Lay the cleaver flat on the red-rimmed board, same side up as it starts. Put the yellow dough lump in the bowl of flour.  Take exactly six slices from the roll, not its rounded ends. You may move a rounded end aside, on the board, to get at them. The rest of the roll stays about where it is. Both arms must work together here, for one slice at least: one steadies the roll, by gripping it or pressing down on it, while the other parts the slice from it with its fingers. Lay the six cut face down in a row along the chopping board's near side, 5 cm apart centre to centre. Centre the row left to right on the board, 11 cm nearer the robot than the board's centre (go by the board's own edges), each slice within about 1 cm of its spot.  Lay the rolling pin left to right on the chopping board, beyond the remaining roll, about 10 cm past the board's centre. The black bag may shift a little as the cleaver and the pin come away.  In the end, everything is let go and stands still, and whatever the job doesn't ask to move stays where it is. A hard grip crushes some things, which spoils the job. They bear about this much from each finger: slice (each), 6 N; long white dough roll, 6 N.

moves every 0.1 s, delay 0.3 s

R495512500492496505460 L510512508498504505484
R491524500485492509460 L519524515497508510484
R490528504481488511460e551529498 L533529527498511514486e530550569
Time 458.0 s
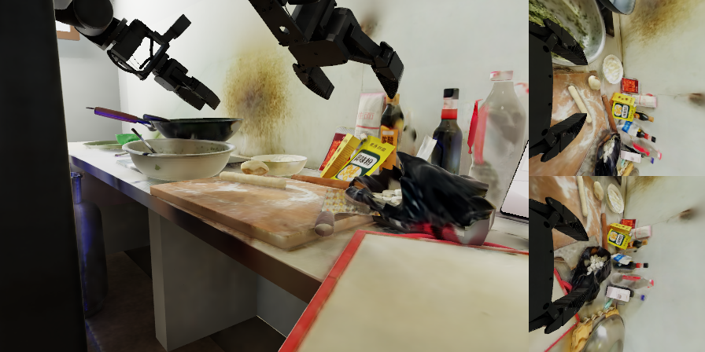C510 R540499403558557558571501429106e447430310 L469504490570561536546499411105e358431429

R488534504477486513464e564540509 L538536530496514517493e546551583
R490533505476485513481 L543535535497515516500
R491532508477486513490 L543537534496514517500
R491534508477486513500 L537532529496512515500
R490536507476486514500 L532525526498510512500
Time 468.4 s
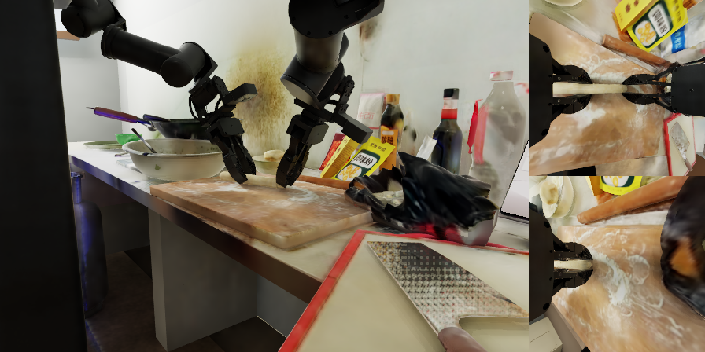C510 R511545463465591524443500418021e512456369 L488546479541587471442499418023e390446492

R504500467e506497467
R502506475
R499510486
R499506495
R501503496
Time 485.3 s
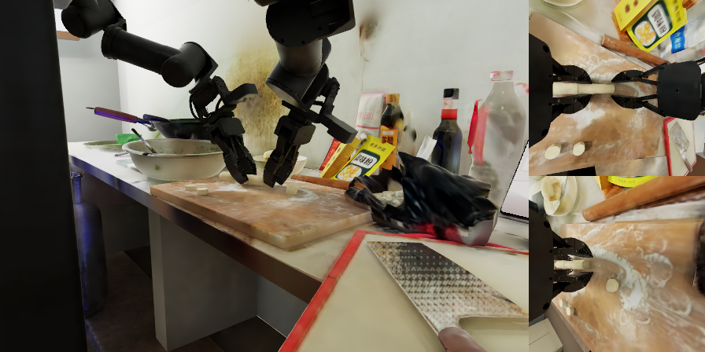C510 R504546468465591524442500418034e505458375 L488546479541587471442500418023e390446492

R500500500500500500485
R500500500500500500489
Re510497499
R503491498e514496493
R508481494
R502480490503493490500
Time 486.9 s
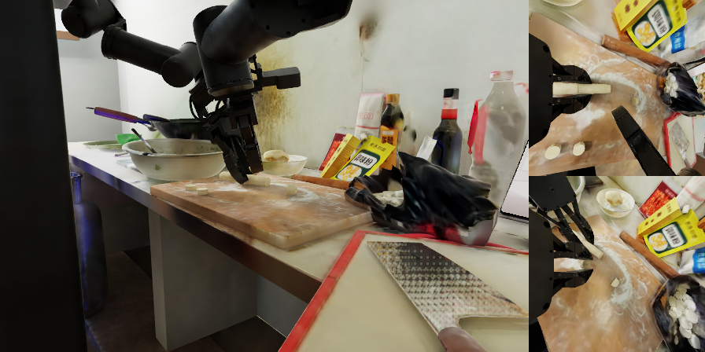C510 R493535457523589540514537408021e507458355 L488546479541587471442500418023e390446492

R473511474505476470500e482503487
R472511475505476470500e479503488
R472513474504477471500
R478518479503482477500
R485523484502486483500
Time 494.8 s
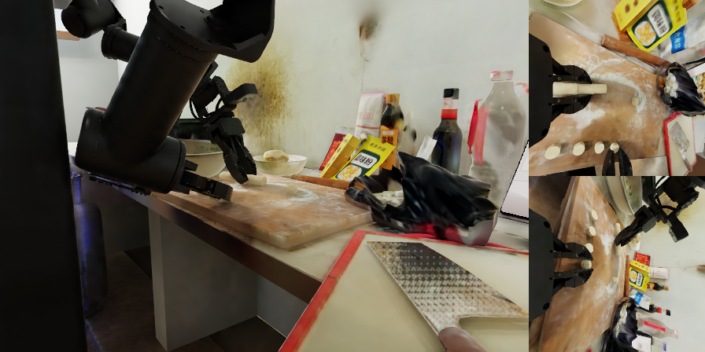C510 R479544432558542569577500436020e484461349 L488546479541587471442500418023e390446492

R503502499
R502501499
R502501499
hold
hold
hold
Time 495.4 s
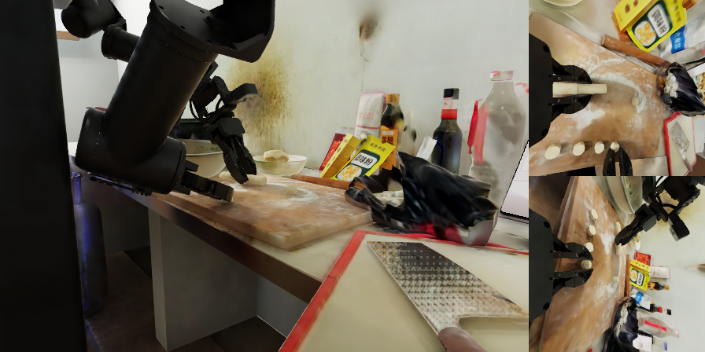C510 R480544432559542569576500435020e484461349 L488546479541587471442500418023e390446492

hold
R500500500500500500515
R500500500500500500515
R499487499500501503511
R498474498500503505500
R506478512498513519500e517494479
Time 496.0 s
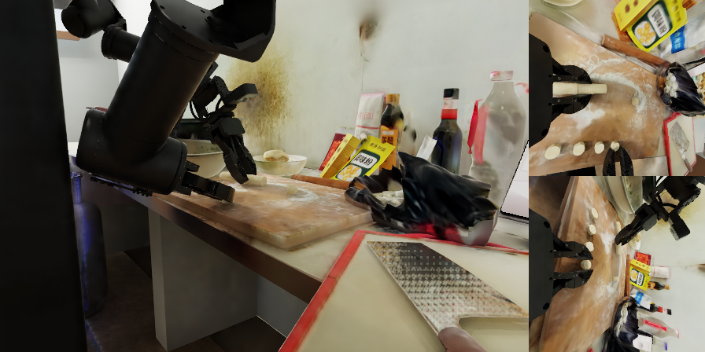C510 R480544431559542569576500435027e485461349 L488546479541587471442500418023e390446492

R513488526497521532500e511496488
R521488534498526535500
R521489534497525534500
R522489536498524534500
R523489537498525534500
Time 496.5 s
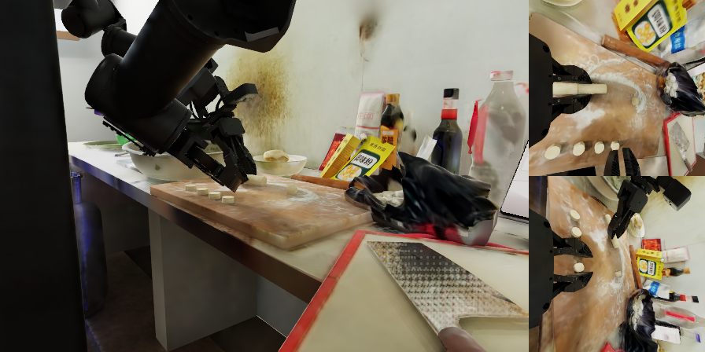C510 R483539435554565553557518420034e492460343 L488546479541587471442500418023e390446492

R524490537498525534500e502503521
R524491538498525533500e500503525
R525495535497526534500
R526497535497525534500
R528499534496525533500
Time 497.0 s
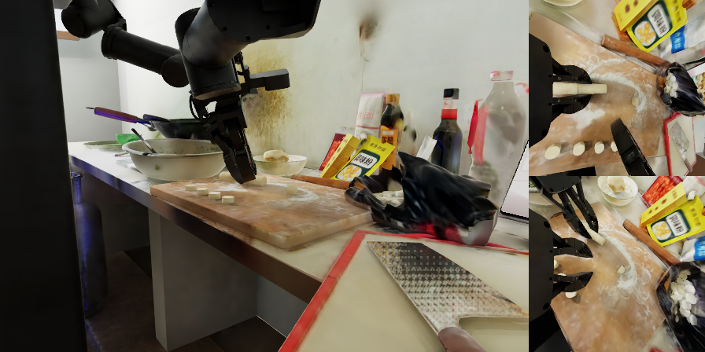C510 R492538450518594528499529404034e497460352 L488546479541587471442500418023e390446492

R527501533496525533500
R515511527497518522500
R504521521498510510500e512493529
R491520512499503505500e512494518
R496515505
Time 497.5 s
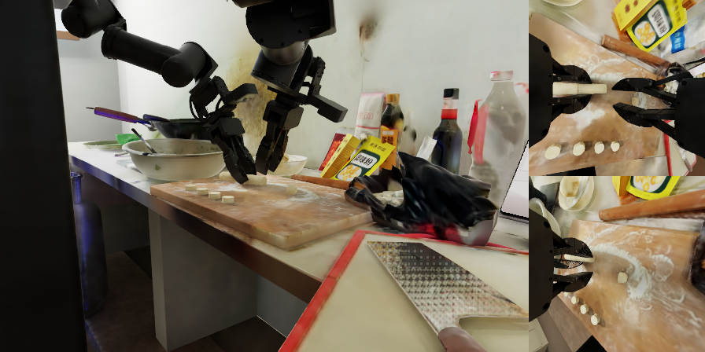C510 R501539466470592524447505415034e500460369 L488546479541587471442500418023e390446492

R496507503
R496501502
R499498502
R499498502
R499499502
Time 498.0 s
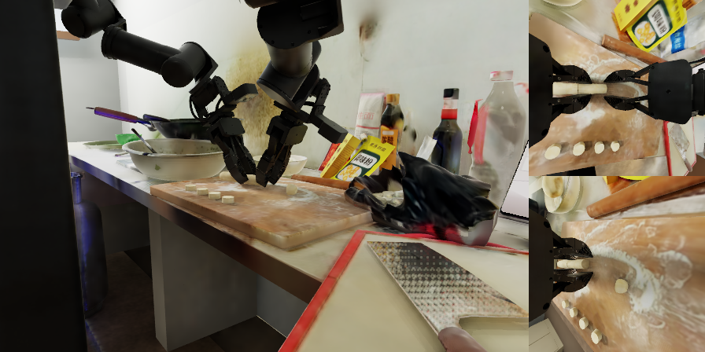C510 R500546470465591524442499418034e503458377 L488546479541587471442500418023e390446492

R499499502
hold
hold
hold
R500500500500500500485
R500500500500500500485
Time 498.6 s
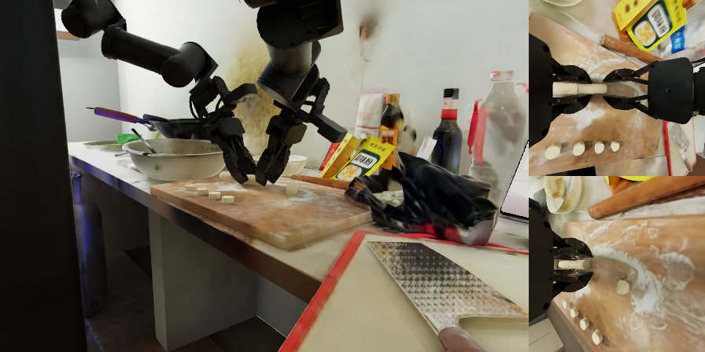C510 R499546471465591524443500418034e503458377 L488546479541587471442500418023e390446492

R500500500500500500489
Re511497498
R503490497e516497492
R508481494
R504480484502493488500
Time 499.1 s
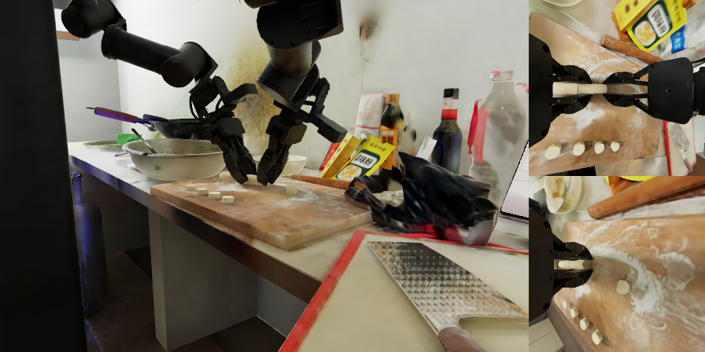C510 R499546471464590525442499419021e504458376 L488546479541587471442500418023e390446492

R500484473502486476500
R484491464502479471500
R480496462502477468500
R478500458502477468500
R477501458501476468500
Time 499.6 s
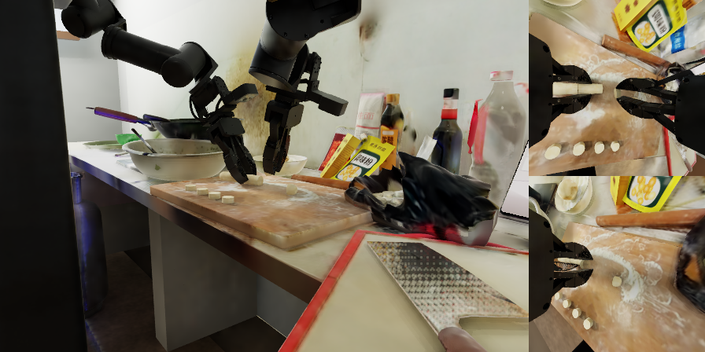C510 R503538464486596523456515411021e507458367 L488546479541587471442500418023e390446492

R478503456500476468500
R479505457501477468500
R481509455500477467500
R482511454500477467500
R483513455500477467500e474501473
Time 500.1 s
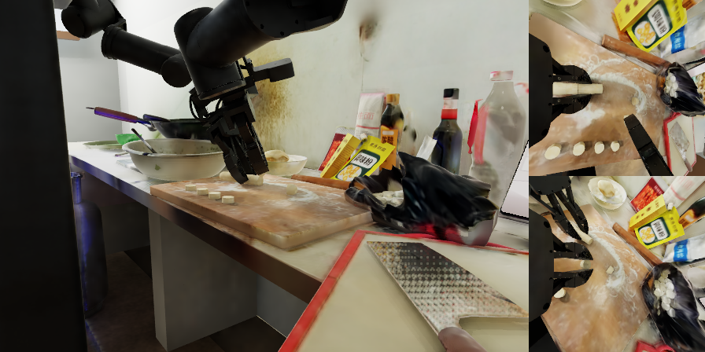C510 R497534447537587533511531406021e506458353 L488546479541587471442500418023e390446492

R485514454499478466500e469501473
R488521458498483473500
R492525467499487479500
R495523483500493489500
R497523490498498498500e476502503
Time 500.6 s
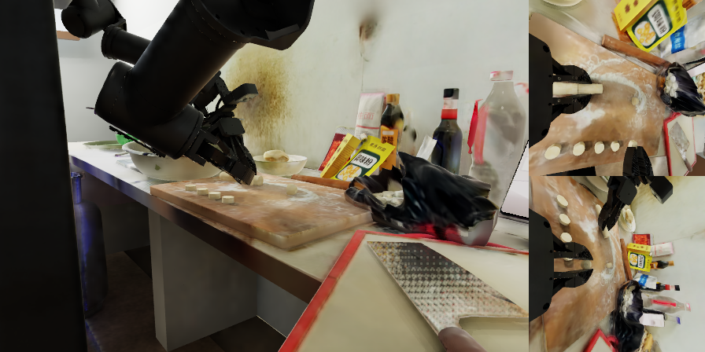C510 R490536428564551557562510422021e495459343 L488546479541587471442500418023e390446492

R500512497e487500498
R503505495
R502501498
R501501498
R501501498
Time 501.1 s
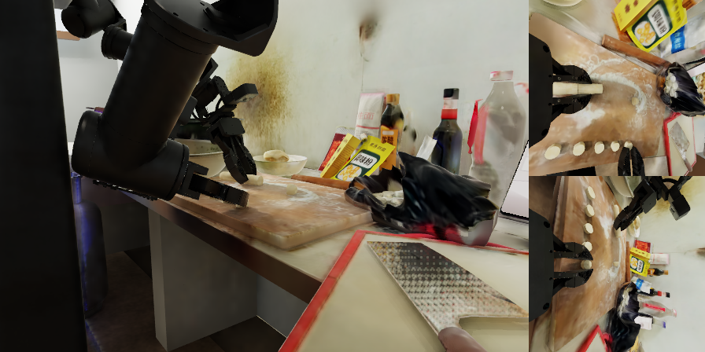C510 R488544422566542563569500428021e484460344 L488546479541587471442500418023e390446492

R501502498
R501501498
hold
hold
hold
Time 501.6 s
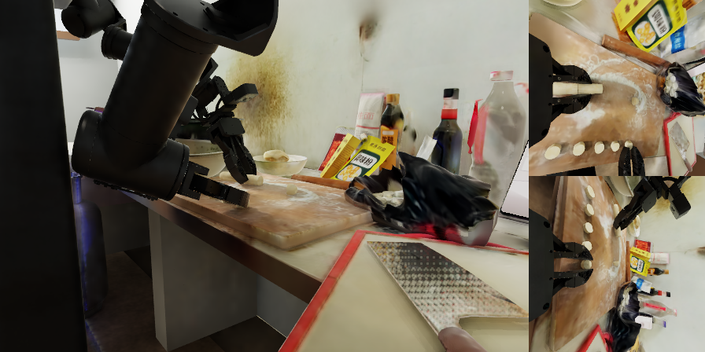C510 R488544422566542563569500428021e484460344 L488546479541587471442500418023e390446492

hold
R500500501500500500514
R500500500500500500514
R498488499500501502511
R496476497500502504500
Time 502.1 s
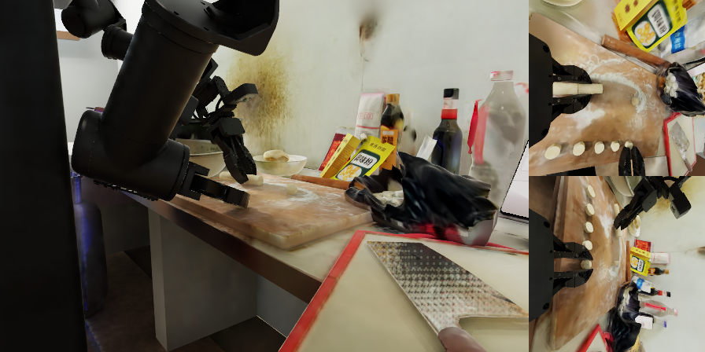C510 R488544422566542563569500428022e485460343 L488546479541587471442500418023e390446492

R504480507500510517500e518491474
R513490517498518530500e516491479
R519490522499522534500
R519490525500522533500
R520491527499521532500
